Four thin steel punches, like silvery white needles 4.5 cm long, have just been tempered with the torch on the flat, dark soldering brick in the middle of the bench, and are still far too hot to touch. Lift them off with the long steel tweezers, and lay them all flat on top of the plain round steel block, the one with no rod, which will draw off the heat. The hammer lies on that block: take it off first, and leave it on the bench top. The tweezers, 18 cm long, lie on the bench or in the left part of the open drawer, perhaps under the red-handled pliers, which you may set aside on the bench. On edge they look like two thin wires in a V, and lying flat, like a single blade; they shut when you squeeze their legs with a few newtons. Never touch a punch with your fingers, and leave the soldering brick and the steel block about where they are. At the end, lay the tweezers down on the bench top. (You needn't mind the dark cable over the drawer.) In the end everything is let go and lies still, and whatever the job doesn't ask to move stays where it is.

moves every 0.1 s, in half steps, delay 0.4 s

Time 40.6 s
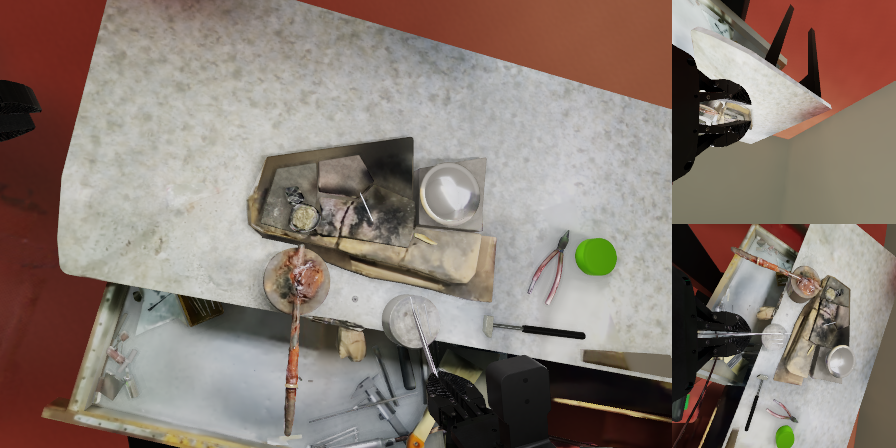C577 R564659216495595531598499519005e632581151 L443646297576555535546417530030e383615200

hold
hold
R499502498498498501490
hold
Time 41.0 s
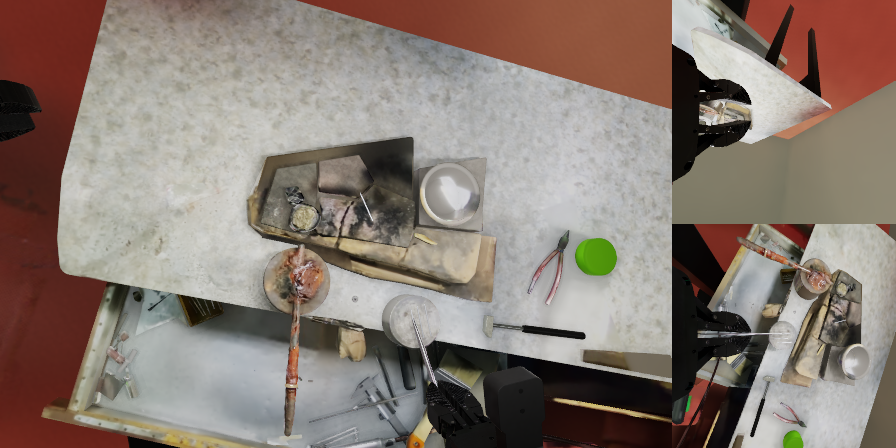C577 R566664212495595530598500518005e631584145 L443646297576555535546417530030e383615200

hold
hold
hold
R500500500500500500514
R500500500500500500505
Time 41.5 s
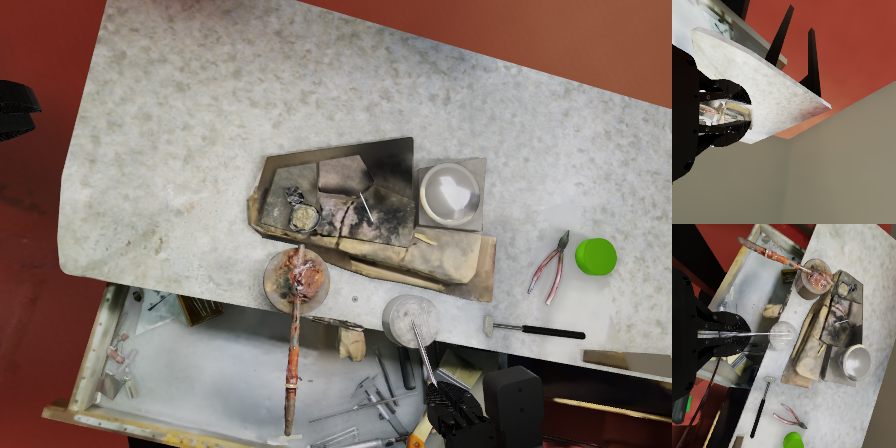C577 R566664212494595529598500519005e631584145 L443646297576555535546417530030e383615200

hold
hold
hold
hold
hold
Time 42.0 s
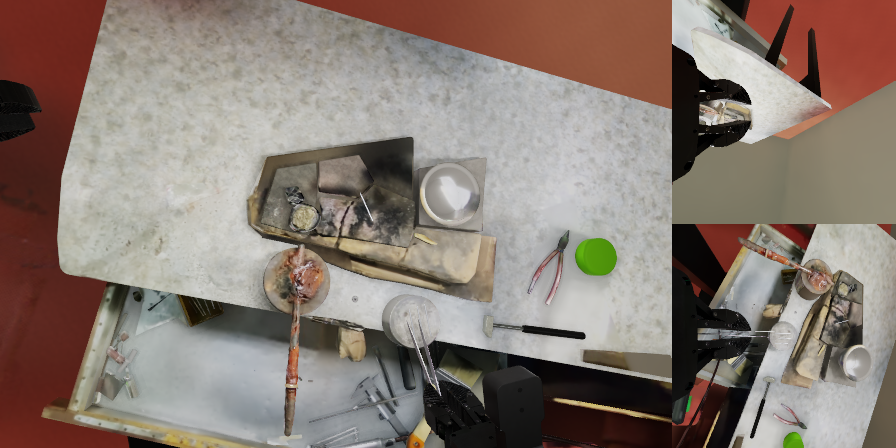C577 R565664212494595529598500519011e631584145 L443646297576555535546417530030e383615200

R497482510
R494462519
R492454552504496499500
R487454573504492499500
R482468594504484499500
R479482606504480499500
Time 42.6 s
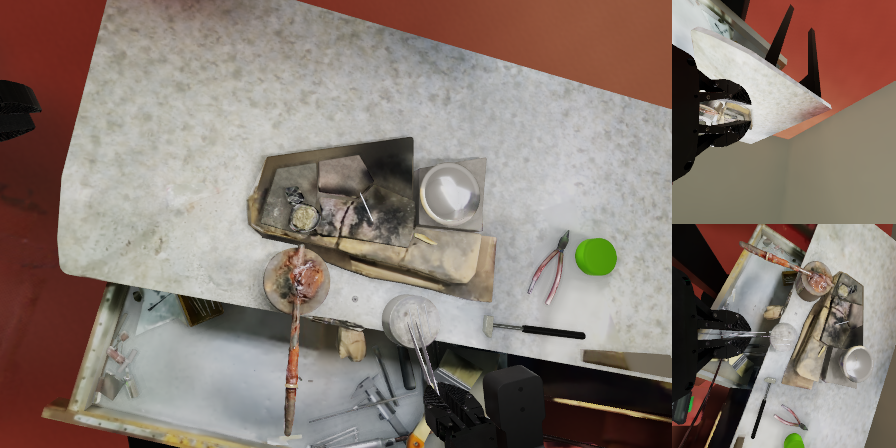C577 R565662212494596528598501519010e631582148 L443646297576555535546417530030e383615200

R478494608501478497500
R476500609501478497500
R480512597501482497500e472490596
R484522583500488500500e472508579
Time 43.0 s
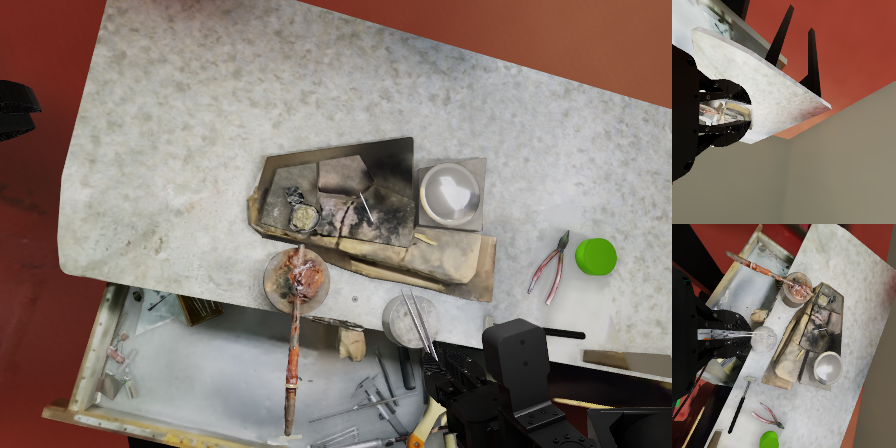C577 R561655227491595528596501527009e632574166 L443646297576555535546417530030e383615200

R485530557
R492528541
R494518519
R498508505
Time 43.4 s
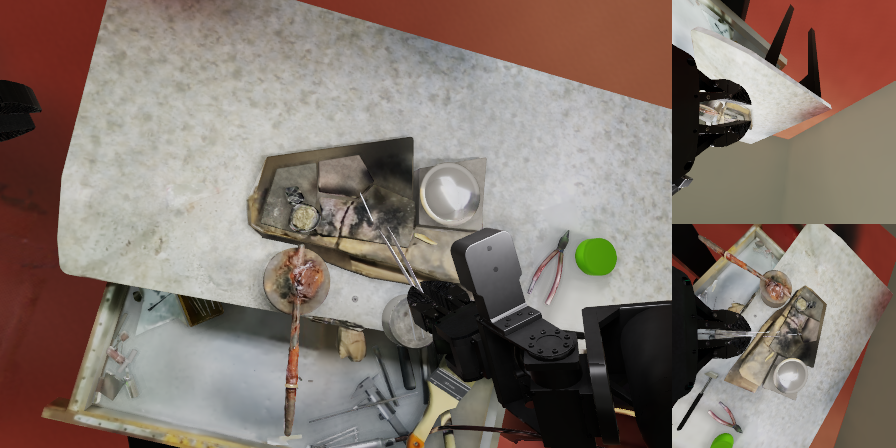C577 R556656247488595528591500540009e627567187 L443646297576555535546417530030e383615200

hold
hold
hold
R495516504
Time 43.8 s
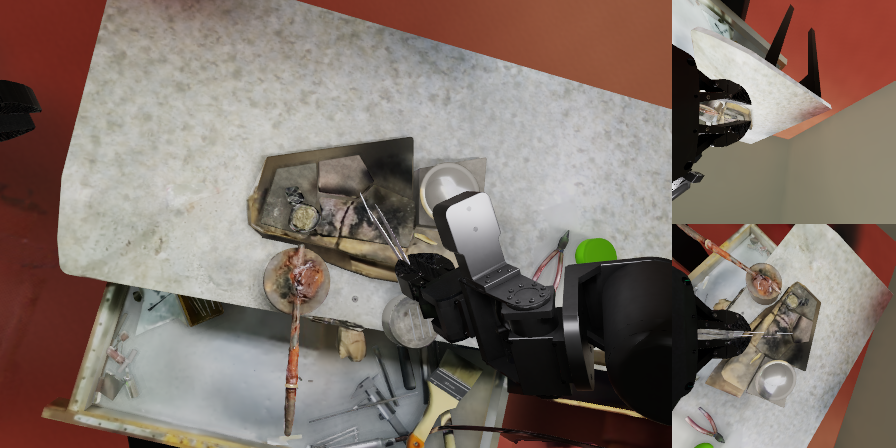C577 R554660254487595527591501542009e624568195 L443646297576555535546417530030e383615200

R490528508
R492524503
R499514498
R502510499
R499510498
R499508498499502498495
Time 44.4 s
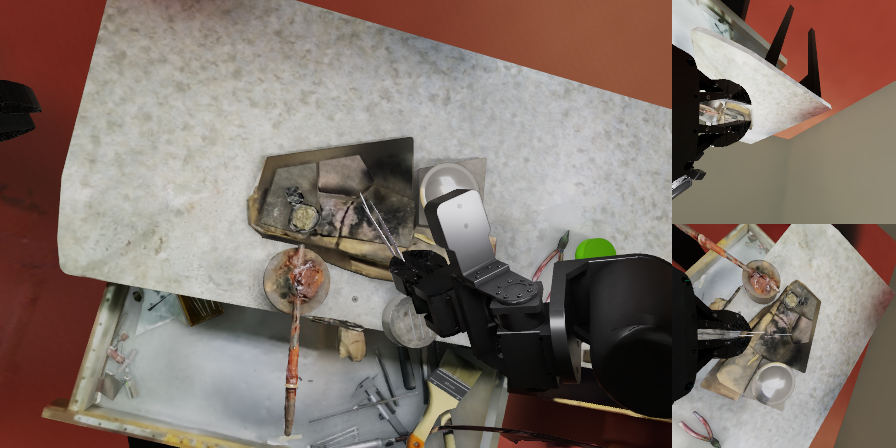C577 R553663255487595527591501542009e623569197 L443646297576555535546417530030e383615200

R500504500499502498495
R499502498500500500495
hold
hold
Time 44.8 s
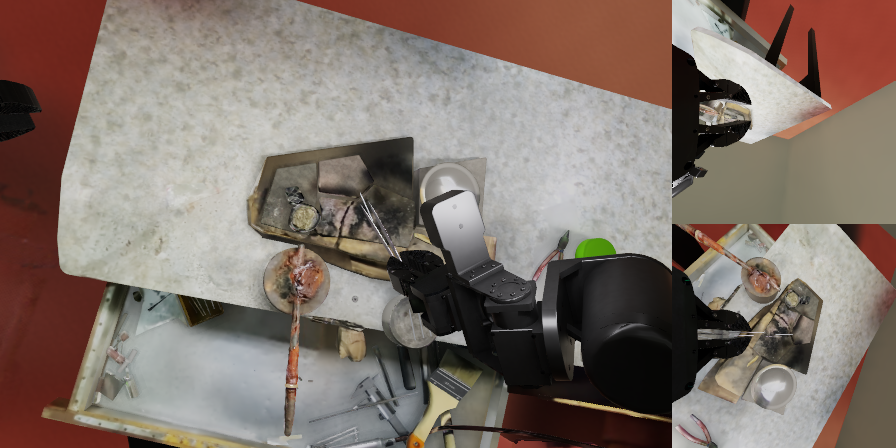C577 R553665255487595527591500541008e623570197 L443646297576555535546417530030e383615200

hold
R499472498500500500506
R499442498
R501450508
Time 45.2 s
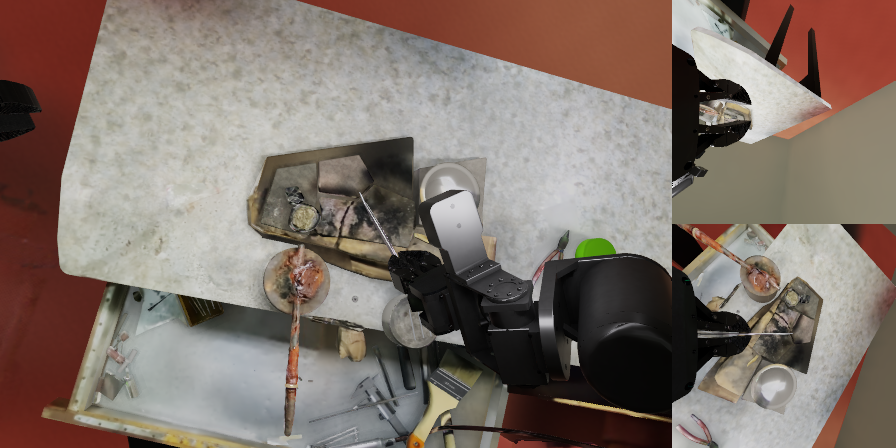C577 R553665256488595527591500541005e623570197 L443646297576555535546417530030e383615200

R502476510
R501496502
hold
hold
hold
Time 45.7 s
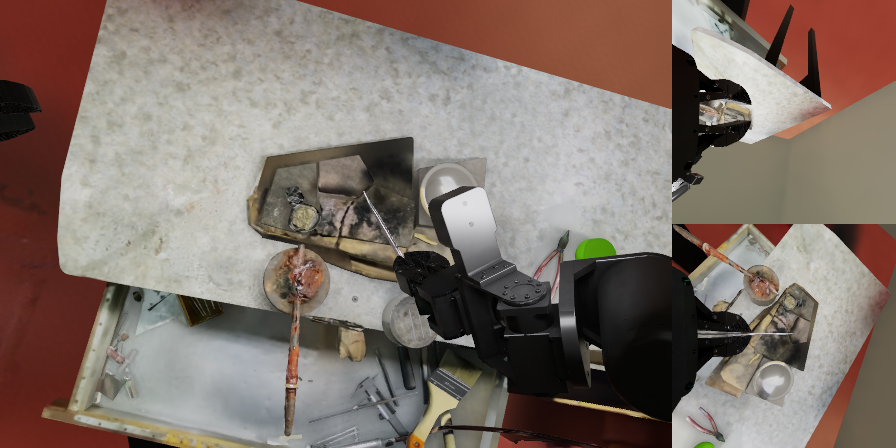C577 R553658255488595527591500541005e623567196 L443646297576555535546417530030e383615200

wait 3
R505490475500502500500
R511482449500504500500
R518484421498510501500
R520488403498516501500
R522496392496518501500
R520500388496520501500
R518510393496518501500
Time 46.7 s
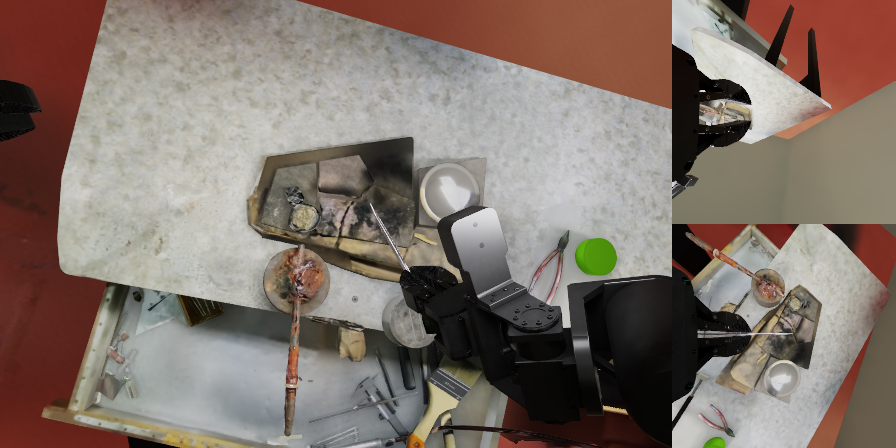C577 R555656248489595528592500539005e626568189 L443646297576555535546417530030e383615200

R515520396496516501500
R513534419498512501500
R508546435496506501500
R502540459
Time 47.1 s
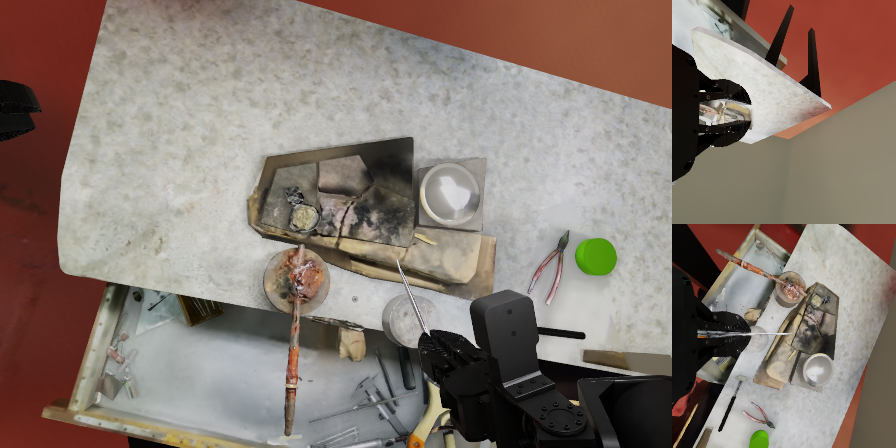C577 R560655228493596527597500526005e632574170 L443646297576555535546417530030e383615200

R500532477
R498518490
R499508492
hold
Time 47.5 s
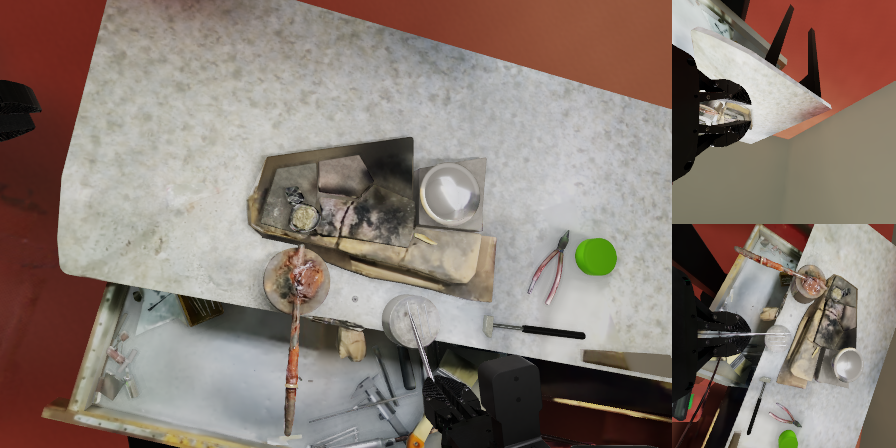C577 R563661214495596528598500519005e632580153 L443646297576555535546417530030e383615200

hold
hold
hold
hold
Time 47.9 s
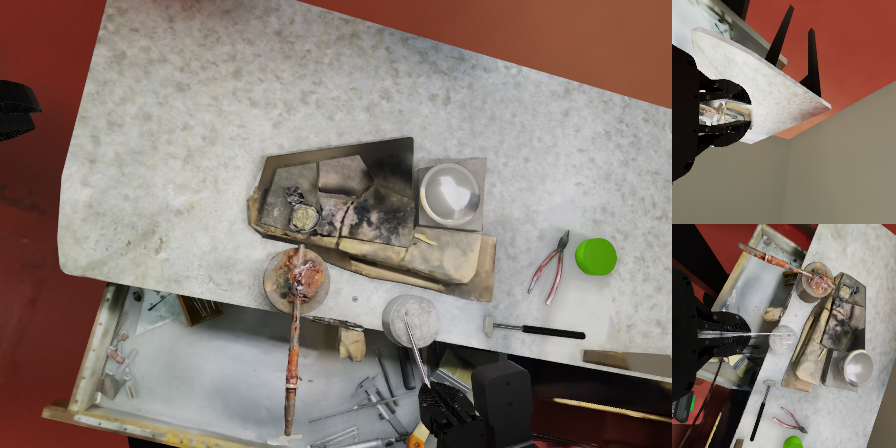C577 R563664212494596526598500519005e632581151 L443646297576555535546417530030e383615200

hold
hold
hold
R500500500500500500490
hold
hold
hold
hold
R500500500500500500514
R500500500500500500505
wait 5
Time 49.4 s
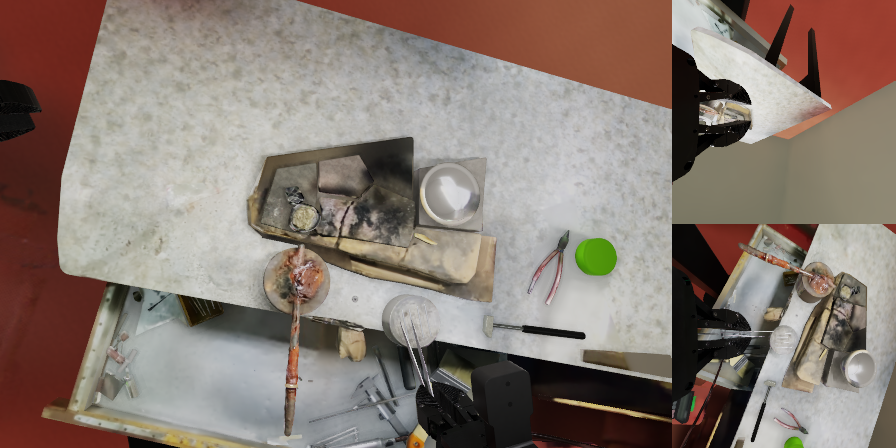C577 R563664212494596526598500519011e632581151 L443646297576555535546417530030e383615200

R500470500
R500440500
R502452512
R503480514506500498500
R500496504
R499498503
